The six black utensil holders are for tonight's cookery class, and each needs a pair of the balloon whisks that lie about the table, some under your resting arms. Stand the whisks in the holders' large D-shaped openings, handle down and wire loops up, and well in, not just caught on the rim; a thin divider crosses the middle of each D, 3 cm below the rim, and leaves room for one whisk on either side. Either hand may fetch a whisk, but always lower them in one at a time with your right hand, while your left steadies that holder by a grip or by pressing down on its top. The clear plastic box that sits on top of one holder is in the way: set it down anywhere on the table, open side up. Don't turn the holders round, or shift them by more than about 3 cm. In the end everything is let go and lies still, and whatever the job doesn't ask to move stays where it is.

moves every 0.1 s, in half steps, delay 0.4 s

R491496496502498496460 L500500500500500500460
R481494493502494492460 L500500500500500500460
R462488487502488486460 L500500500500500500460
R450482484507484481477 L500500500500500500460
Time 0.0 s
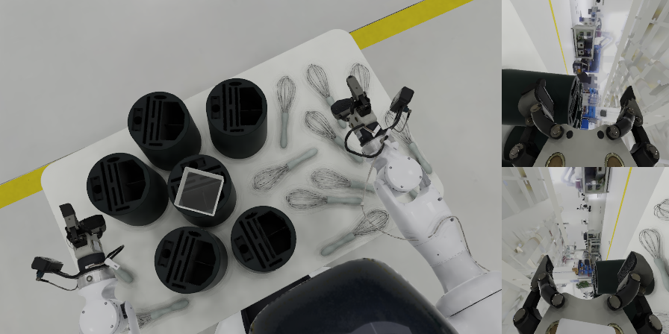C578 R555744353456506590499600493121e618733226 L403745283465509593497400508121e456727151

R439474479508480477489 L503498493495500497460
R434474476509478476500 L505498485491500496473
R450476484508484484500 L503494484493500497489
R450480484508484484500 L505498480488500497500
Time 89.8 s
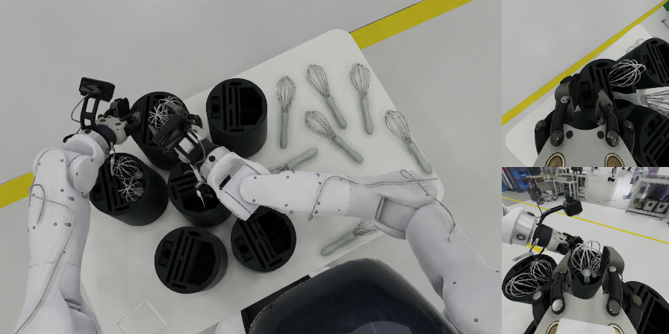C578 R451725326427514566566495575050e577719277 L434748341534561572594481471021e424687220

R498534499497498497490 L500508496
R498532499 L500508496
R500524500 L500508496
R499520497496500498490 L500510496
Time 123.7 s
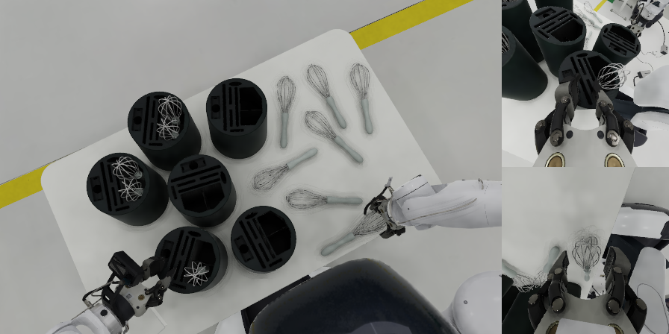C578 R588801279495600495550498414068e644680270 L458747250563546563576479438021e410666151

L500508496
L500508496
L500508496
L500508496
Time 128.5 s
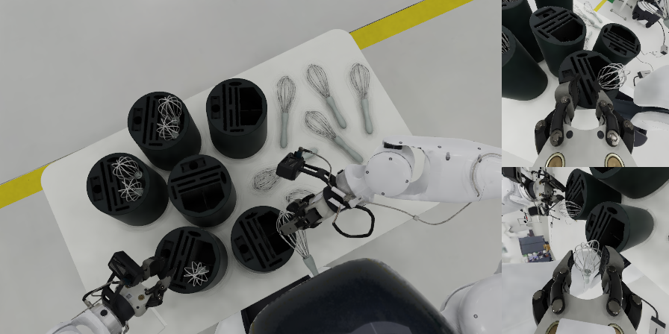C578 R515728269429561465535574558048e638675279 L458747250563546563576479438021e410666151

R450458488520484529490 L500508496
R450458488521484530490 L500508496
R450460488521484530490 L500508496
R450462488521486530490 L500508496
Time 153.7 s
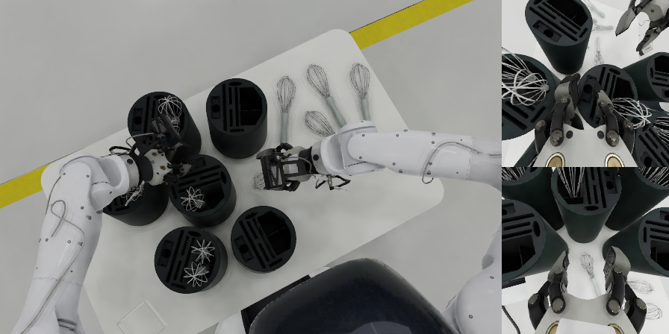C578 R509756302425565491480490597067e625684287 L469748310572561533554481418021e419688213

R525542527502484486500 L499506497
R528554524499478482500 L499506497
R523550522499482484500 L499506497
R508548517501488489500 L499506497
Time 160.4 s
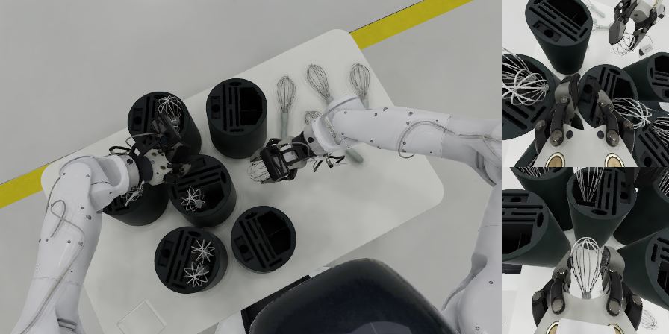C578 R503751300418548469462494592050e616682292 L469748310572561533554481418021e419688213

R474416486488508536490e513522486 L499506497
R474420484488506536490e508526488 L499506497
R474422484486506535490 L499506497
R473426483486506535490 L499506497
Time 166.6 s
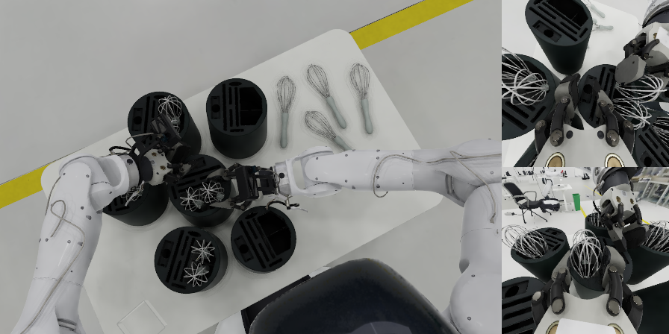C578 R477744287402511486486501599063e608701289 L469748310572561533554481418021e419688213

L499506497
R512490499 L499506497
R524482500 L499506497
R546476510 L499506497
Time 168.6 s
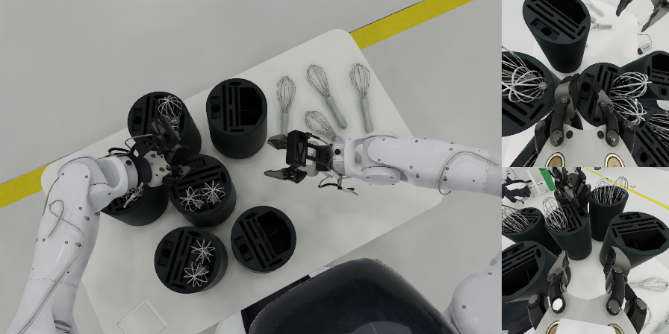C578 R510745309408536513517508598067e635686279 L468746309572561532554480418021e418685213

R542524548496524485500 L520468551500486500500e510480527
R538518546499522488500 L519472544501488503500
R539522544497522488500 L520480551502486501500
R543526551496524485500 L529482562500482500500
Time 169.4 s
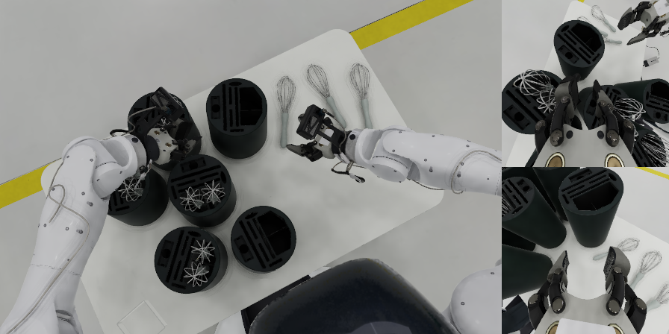C578 R527756328426556537549506587067e638684276 L473738325563563545569481430021e421680220

R533522544501520489500 L528496555501486498500
R535526549499524488500 L524500557503484499500
R532526546498522490500 L525500551503484499500
R530526545500522491500e486522507 L524506544501486498500
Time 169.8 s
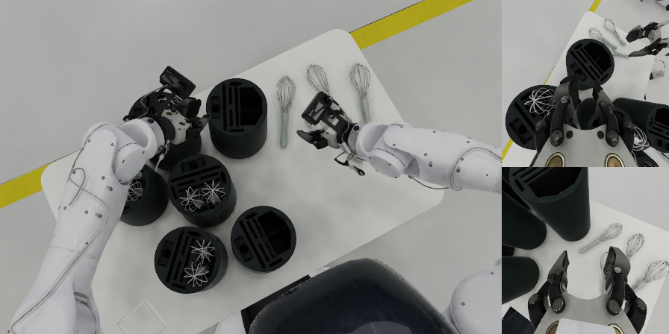C578 R535761337439563548563502578067e637684277 L478737336558563552577481439021e427681226

R535532549501524489500e481526507 L522510543501488498500
R532534546501522489500 L519512540501490498500
R527536546501522489500 L516512532501492498500
R525536551500522491500 L512514527501492498500
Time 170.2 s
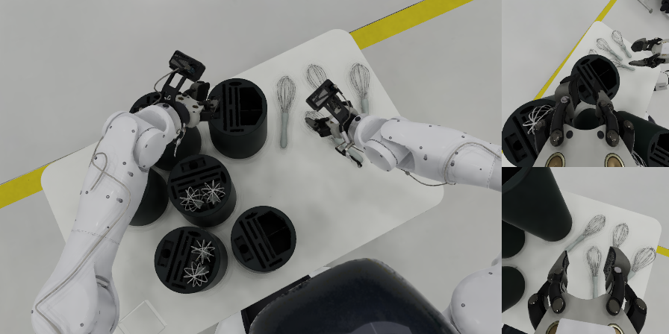C578 R542766347453567557575497566067e635687279 L482738346551562559583481447021e435682232

R524538553500522491500 L511516525503492499500
R514524535501514494500 L508510517
R504524529502508496500 L504514511500496500500
R505530533502510496500 L504516511
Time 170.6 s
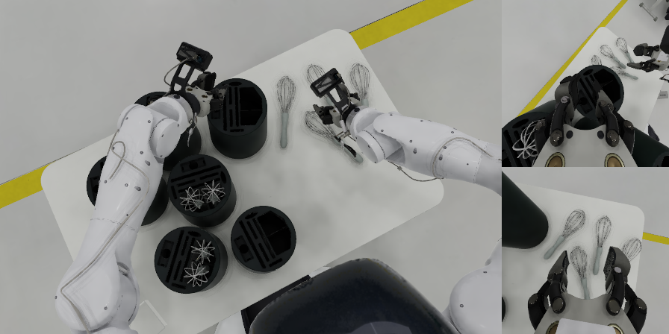C578 R549774357468570563584490553067e630691281 L485741353548562562586481453021e442684237

R506530534500510496500 L506518507
R501524527501506498500 L506512507
R496518522 L500510504
R492518516 L501510503
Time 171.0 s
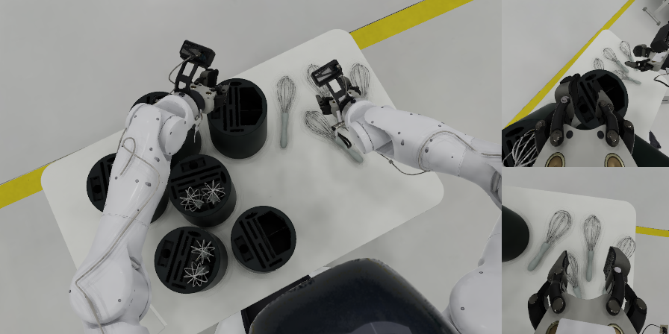C578 R553780365477571567588486545067e625695283 L486745356546561564588481455021e446686239

R492514512 L500508500
R493512510 L503506499
R493510510 L502504501
R493510510 L502506501
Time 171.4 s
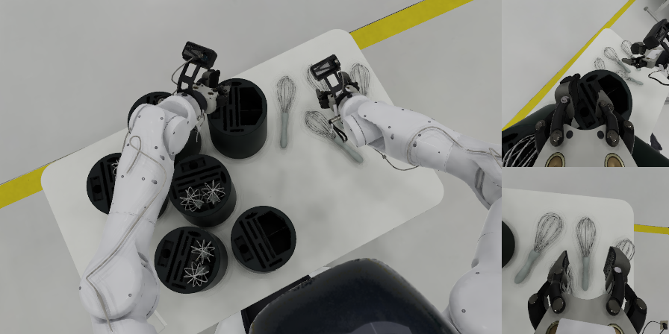C578 R553784370480571568589485543067e620698285 L486747356546561564588481455021e448687239

R493510510 L500506500
R494508508 L501506498
R495504502 L501506498
R496500500 L501506498
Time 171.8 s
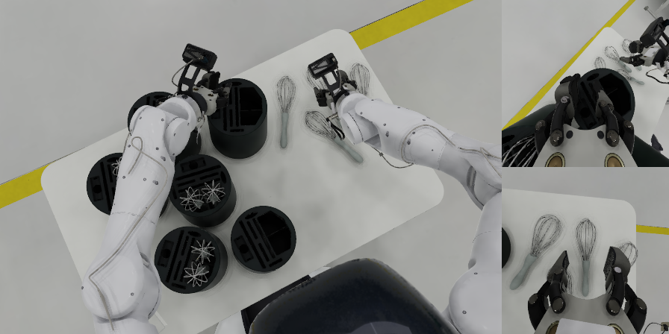C578 R552786372480571568589485543067e617699285 L487749356546561564588481455021e449687239

L501506498
L499506497
L499506497
L499506497
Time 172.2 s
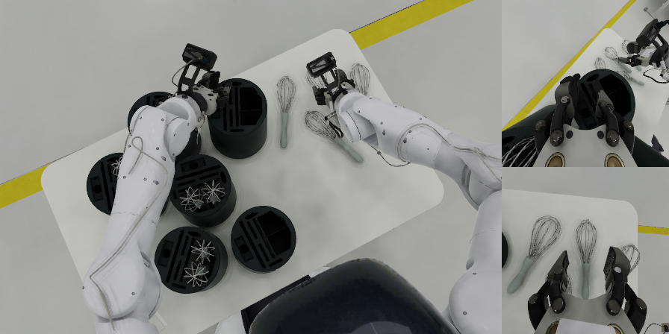C578 R551787373479571568589485543067e614701286 L487749357546561565587481455021e449687239

L499506497
L499506497
L501506498
R496514514 L499506497
R492528527500498500500 L499506497
R488536536 L499506497
R489538534 L499506497
R490530526 L499506497
R491526520 L499506497
R492522518 L499506497
R493518515 L499506497
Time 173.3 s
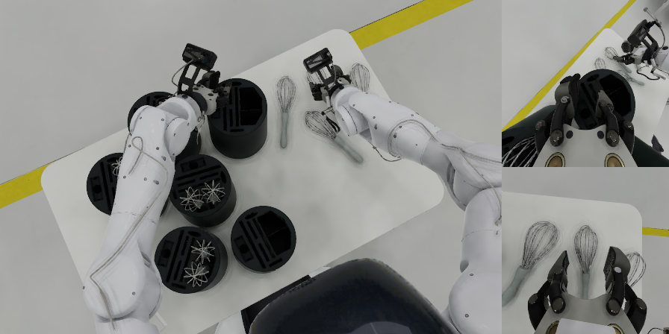C578 R549793379479571568589485544067e607703287 L487749357546561565587481455021e449687240

R495514511 L499506497
R496512509 L499506497
R496512509 L499506497
R496512509 L499506497
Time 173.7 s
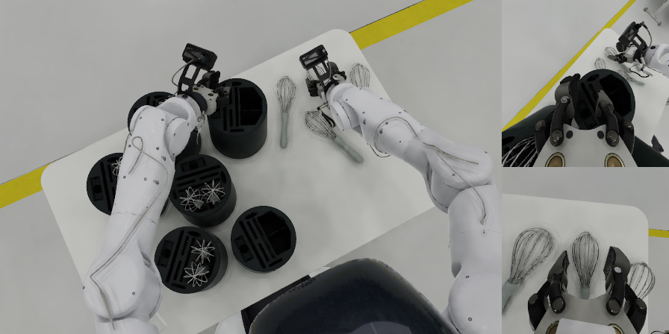C578 R548798383479571567589485544067e599706287 L487749357546561565587481455021e449687240

R496512509 L499506497
R497510507 L499506497
R497506503 L499506497
L499506497
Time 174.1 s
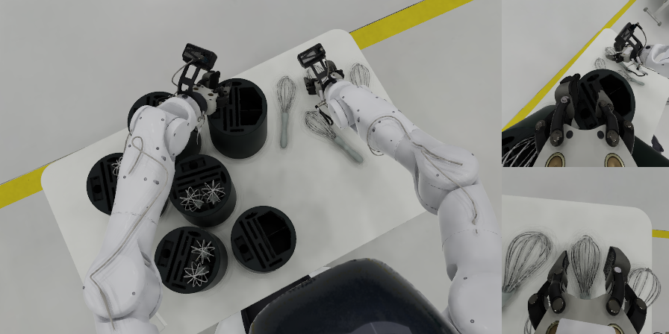C578 R547800385479571567589485544067e593708287 L487749357546561565587481455021e449687240

L499506497
L499506497
L499506497
L499506497
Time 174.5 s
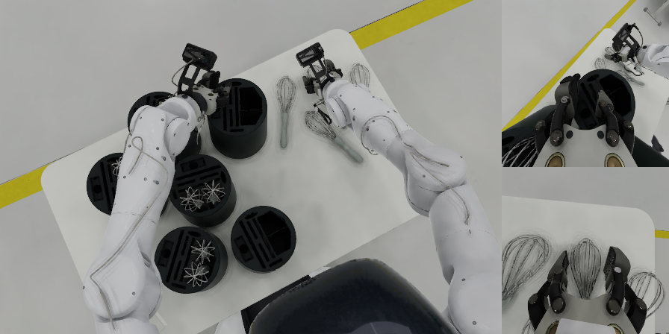C578 R547801386479571567589485543067e590709287 L487749357546561565587481455021e449687240

L499506497
L499506497
R500500500500500500460 L499506497
R500500500500500500460 L499506497
R500500500500500500460 L499506497
R500500500500500500460 L499506497
R500500500500500500460 L499506497
R500500500500500500460 L499506497
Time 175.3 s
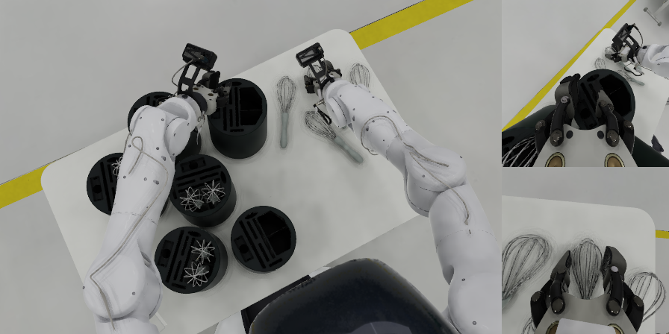C578 R547801386479571567589485543049e589709287 L487749357546561565587481455021e449687240

R503480493 L499506497
R506460487498500499490 L499506497
R509430486501498503490 L499506497
R507412485505498504490 L499506497
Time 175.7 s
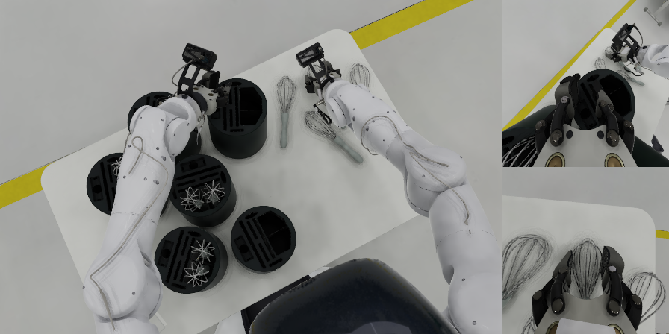C578 R547801386479571567589485543049e592708287 L487749357546561565587481455021e449687240

R494398480511496510490 L499506497
R482388476517492517490 L499506497
R472386474519490522490 L499506497
R472388476522492523490 L499506497
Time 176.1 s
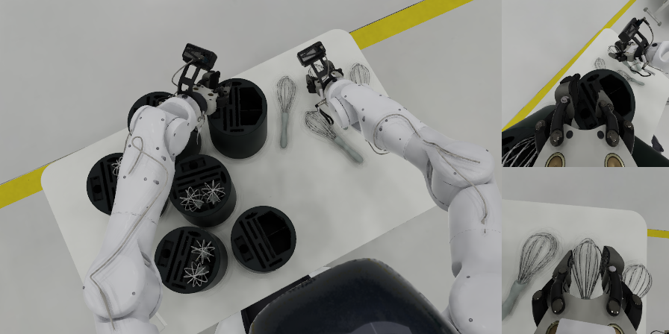C578 R547790382478571567589486544049e604703288 L487749357546561565587481455021e449687240

R464392477523490526490 L499506497
R462400473523488526490 L499506497
R461406475523488526490 L499506497
R459410474523488526490e524506480 L499506497
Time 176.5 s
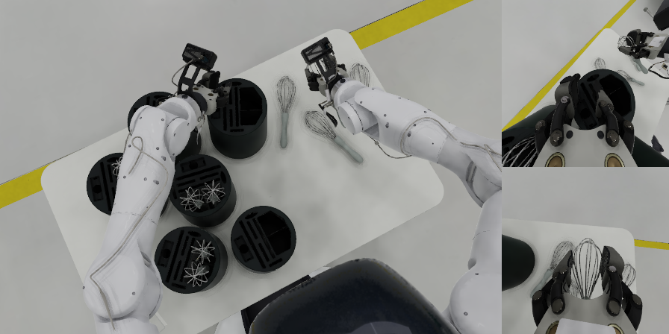C578 R540767377464556574588493548049e619697286 L487749357546561565587481455021e449687240

R458412476523488526490e517510482 L499506497
R456414475522488528490 L499506497
R456416475522488528490 L499506497
R456416475523488526490 L499506497
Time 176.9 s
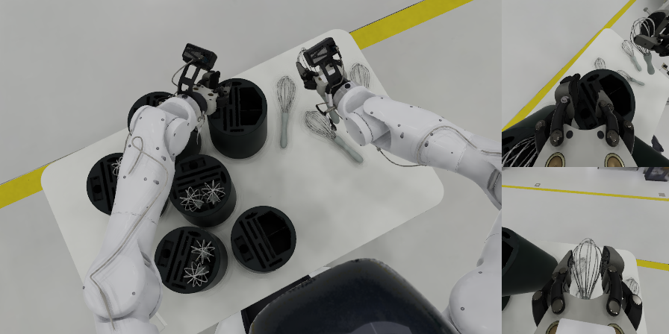C578 R532746372448534578583500555049e626695283 L487749357546561565587481455021e449687240

R454420475523486526490 L499506497
R450420475522484528490 L499506497
R452426475523486526490 L499506497
R453428478523488526490 L499506497
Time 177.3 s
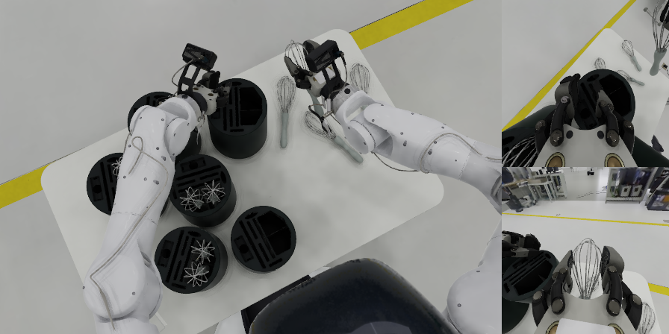C578 R523728367437509577578507563049e627697281 L487749357546561565587481455021e449687240

R451436477522486528490 L499506497
R451440477522484528490 L499506497
R453456478521486525490 L499506497
R453464478522488523490 L499506497
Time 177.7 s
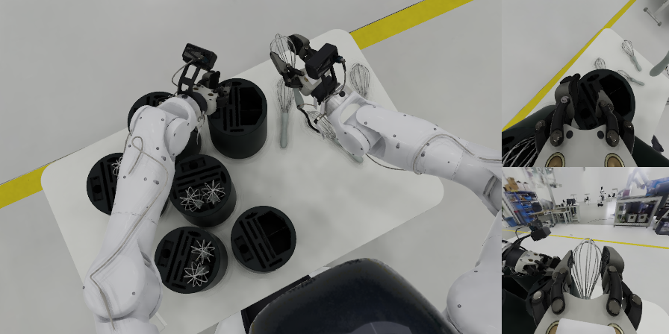C578 R513712362430482569569510572049e623699282 L487749357546561565587481455021e449687240

R461478484516490518490 L499506497
R472490489510494511490e462524500 L499506497
R481494493507496508490e470520497 L499506497
R485496495505496509490 L499506497
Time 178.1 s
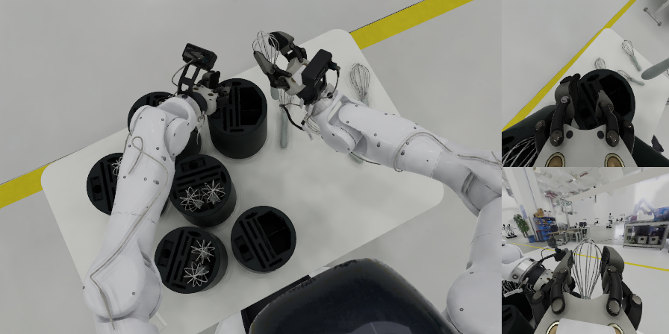C578 R505701357429458557559509580049e615704283 L487749357546561565587481455021e449687240

R486496496506496507490 L499506497
R485498493507496508490 L499506497
R485496493507496508490 L499506497
R485500493505496504490 L499506497
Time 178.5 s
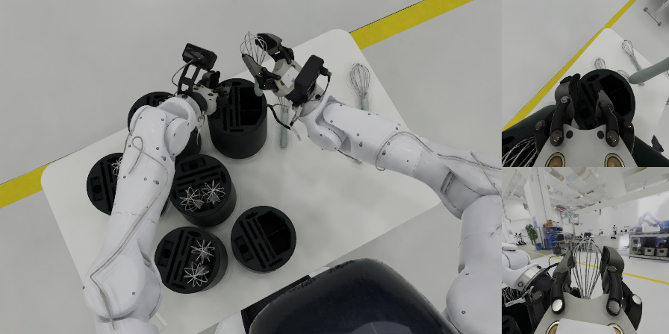C578 R500700355431449551555509583049e608708284 L487749357546561565587481455021e449687240

R493498497 L499506497
L499506497
L499506497
L499506497
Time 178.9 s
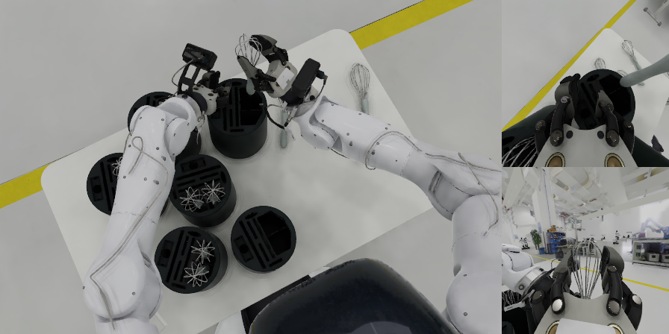C578 R498699354432444547552508585049e604709284 L487749357546561565587481455021e449687240

L499506497
L499506497
L499506497
L499506497
R499516497503502499490 L499506497
R499532497505504498490 L499506497
R500554496 L499506497
R500562496 L499506497
R499574493495500496490 L499506497
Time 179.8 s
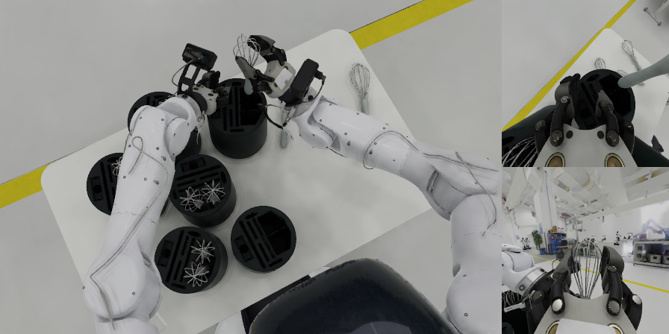C578 R498700354432443546552506585049e602710284 L487749357546561565587481455021e449687240

R499578493493500492490 L499506497
R501552494494500493490 L499506497
R500540496491500485490 L499506497
R500542496487500476490 L499506497
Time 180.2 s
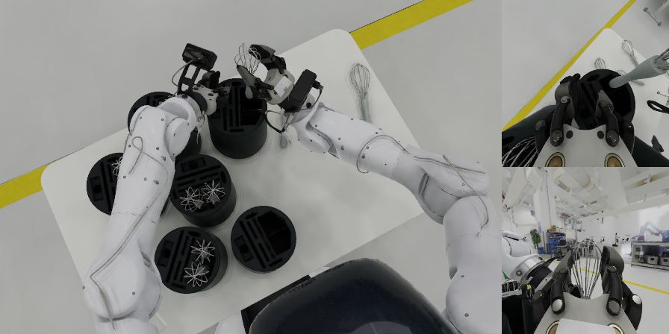C578 R498711353432444546553505584049e600713283 L487749357546561565587481455021e449687240

R505546494484502473490 L499506497
R504550491484500473490 L499506497
R502552490482498472490 L499506497
R502554490482500472490 L499506497
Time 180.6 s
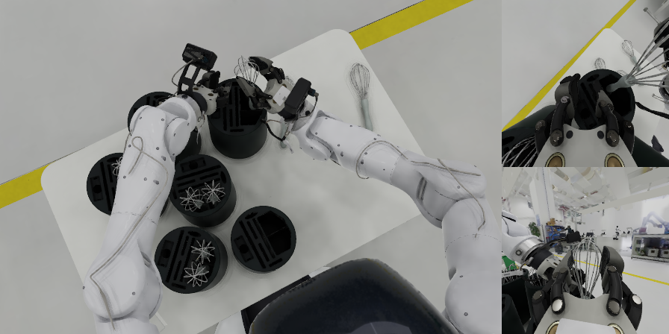C578 R497721352426455550554505584049e602713282 L487749357546561565587481455021e449687240

R502548490484500473490 L499506497
R502548490484498473490 L499506497
R502530492491500482490 L499506497
R503524495493500486490e511500494 L499506497
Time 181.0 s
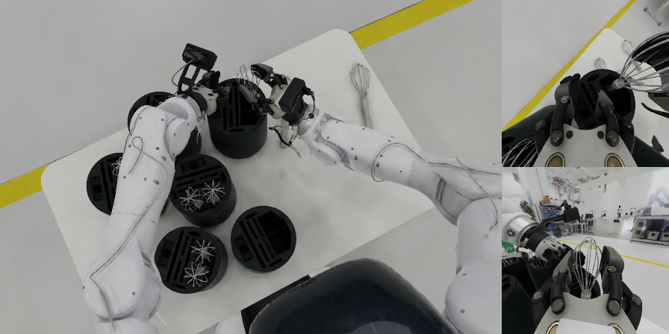C578 R497730351420476555555504583049e609710282 L487749357546561565587481455021e449687240

R501528494490500484490 L499506497
R503526495490500489490 L499506497
R501522494493500490490 L499506497
R501522494493500490490 L499506497
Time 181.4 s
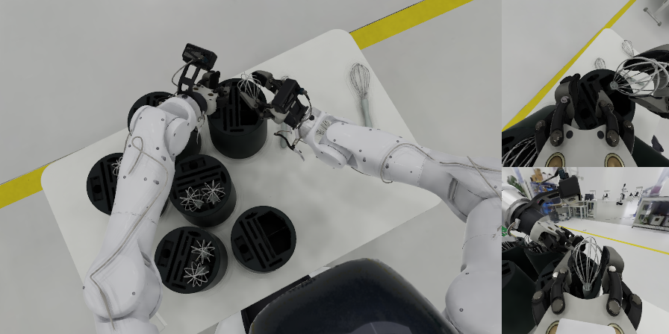C578 R497737350417493555555502583049e613708282 L487749357546561565587481455021e449687240

R501522494492500490490 L499506497
R502518496494500493490 L499506497
R501516494496498494490 L499506497
R501520494493500490490 L499506497
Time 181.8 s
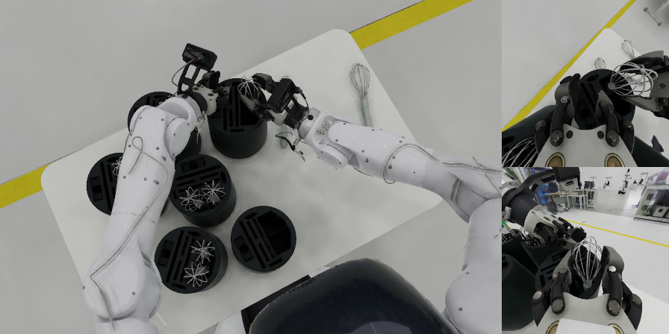C578 R497740350417502556556502583049e614708281 L487749357546561565587481455021e449687240

R501518494493500490490 L499506497
R500512496 L499506497
R502508496 L499506497
R502508496 L499506497
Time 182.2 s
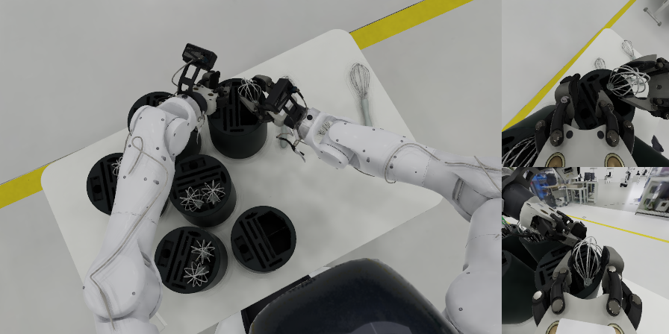C578 R497743350417508556556502583048e615707282 L487749357546561565587481455021e449687240

R501508498 L499506497
R501508498 L499506497
R501506498 L499506497
R501506498 L499506497
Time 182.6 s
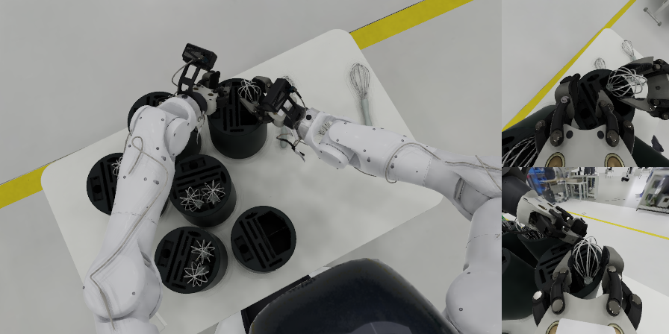C578 R497744349417510555556502583048e615707282 L487749357546561565587481455021e449687240

R501506498 L499506497
R501504498 L499506497
R501504498 L499506497
R501504498 L499506497
R501504498 L499506497
R501504498 L499506497
R499504497 L499506497
R499504497 L499506497
L499506497
L499506497
L499506497
R501502498500500500520 L499506497
R501502498500500500520 L499506497
R500500500500500500517 L499506497
R501496503502500501505 L499506497
R501496503 L499506497
R500496504 L499506497
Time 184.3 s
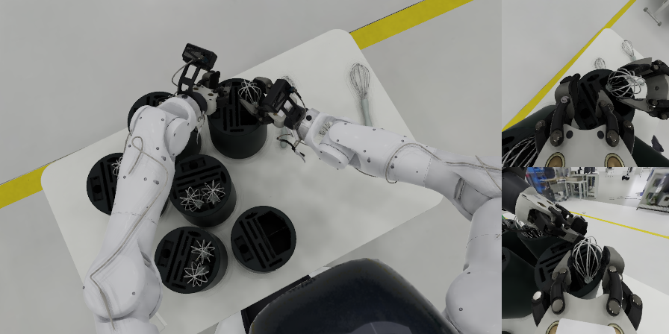C578 R497745349417511555556502583063e615707282 L487749357546561565587481455021e449687240

R500496504 L499506497
R511488496 L499506497
R521480488 L499506497
R543474483498502499500 L499506497
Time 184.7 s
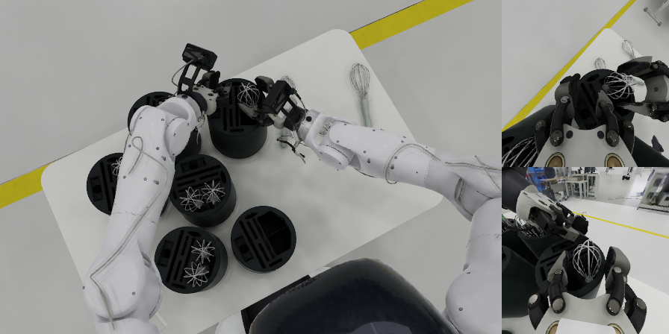C578 R497745349417511555556502583067e616706281 L487749357546561565587481455021e449687240

R558468479496504498500 L499506497
R546476486 L499506497
R549492494485508495500 L499506497
R563500498470516493500 L499506497
R561504506470520493500 L499506497
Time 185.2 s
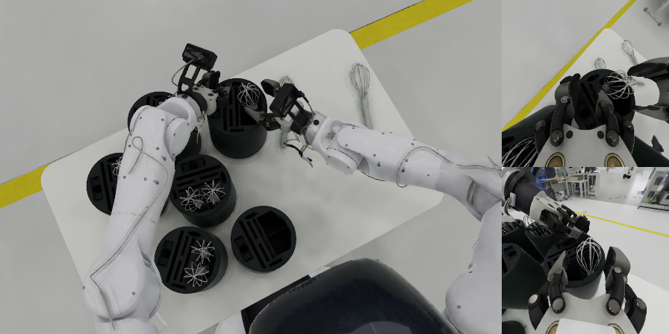C578 R504741344418512555556503583067e622703280 L487749357546561565587481455021e449687240

R550512510471520491500 L499506497
R540520514471520491500 L499506497
R535520519470522493500 L499506497
R532522521472524494500 L499506497
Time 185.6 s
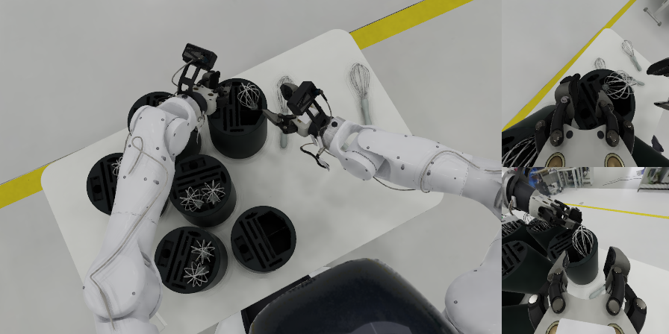C578 R515742343424526559564515575067e630698277 L487749357546561565587481455021e449687240

R528522524474524495500 L499506497
R522528523474524495500 L499506497
R520530524475526493500 L499506497
R517532525475528493500 L499506497
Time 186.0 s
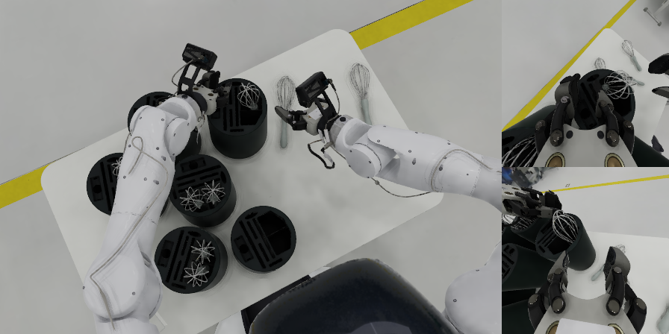C578 R523749346436546562576526559067e632696277 L487749357546561565587481455021e449687240

R514532526477528494500 L499506497
R513536528478528494500 L499506497
R511540529478530494500e456532510 L499506497
R509548533478532494500e446536512 L499506497
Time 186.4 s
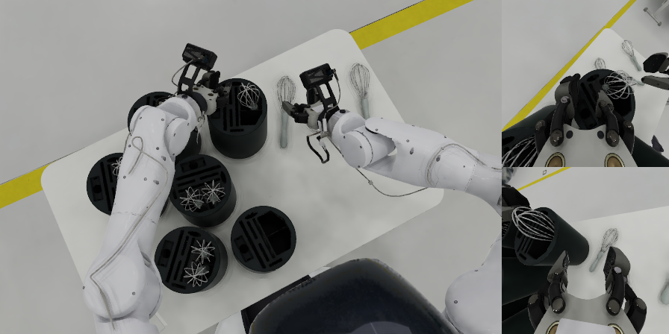C578 R528757350452562561587531537067e629698278 L487749357546561565587481455021e449687240

R505556533478532494500 L499506497
R502556534483526494500 L499506497
R496544533491520496500 L499506497
R497536530493516497500 L499506497
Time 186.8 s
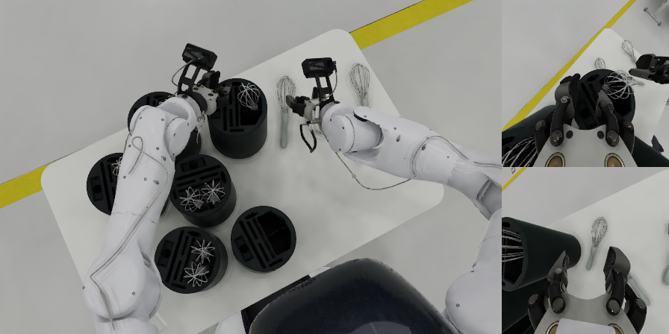C578 R531767355468575558594531512067e621703281 L487749357546561565587481455021e449687240

R496524522495510497500 L499506497
R497518521 L499506497
R496516518 L499506497
R497514516 L499506497
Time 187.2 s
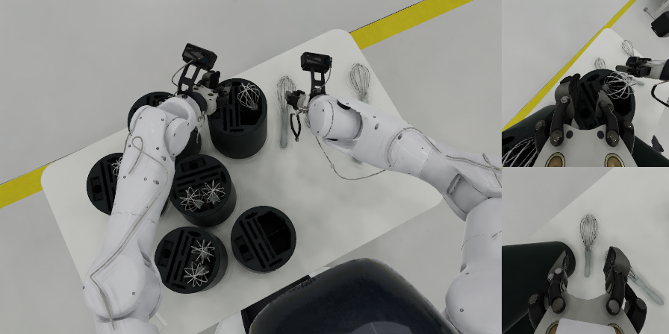C578 R532779360480582554596527494067e611708283 L487749357546561565587481455021e449687240

R495510515 L499506497
R496508514 L499506497
R496508514 L499506497
R498508514 L499506497
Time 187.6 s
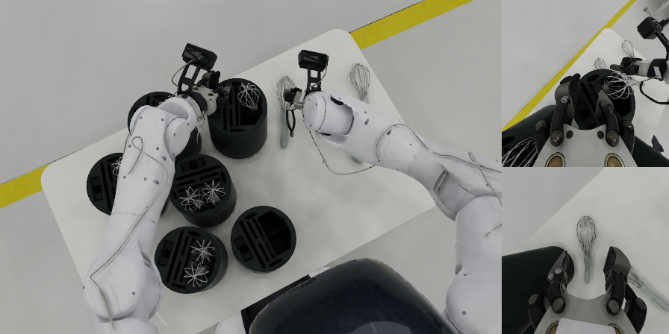C578 R532783363482582554596526492067e606709284 L487749357546561565587481455021e449687240

R498508514 L499506497
R498502510 L499506497
R499498506 L499506497
R499496506 L499506497
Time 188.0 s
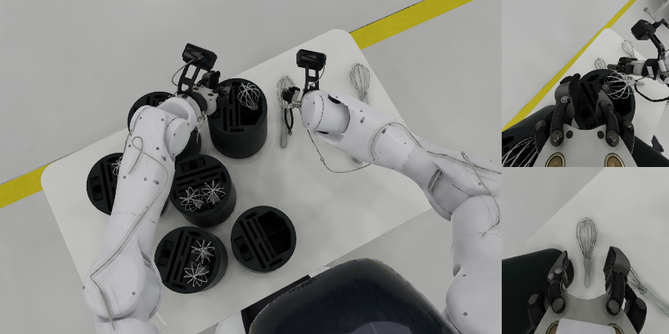C578 R531785365482582554596526492067e604710284 L487749357546561565587481455021e449687240

R499494506 L499506497
R499494506 L499506497
R499494506 L499506497
R500496504 L499506497
